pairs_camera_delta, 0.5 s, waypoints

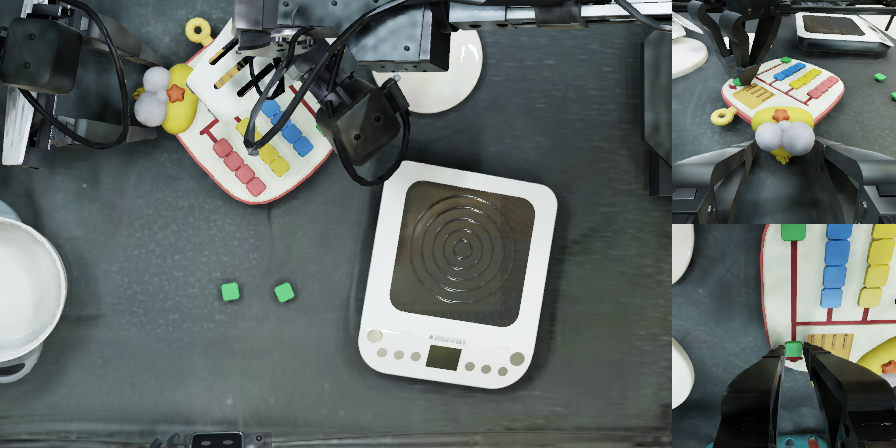R -61 -146 847, -15 -1 99, -74 66 -11, 12. L -159 -107 853, 82 14 55, -13 99 -6, 50. Camera 884, 11 0 -99

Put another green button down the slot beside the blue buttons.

R: position x=+15 y=+10 z=+0 rotation rx=+0.1 ry=+0.1 rz=-1.0 grip=-12 | L: position x=+0 y=-3 z=+0 rotation rx=+0.0 ry=+0.1 rz=-0.2 grip=-36
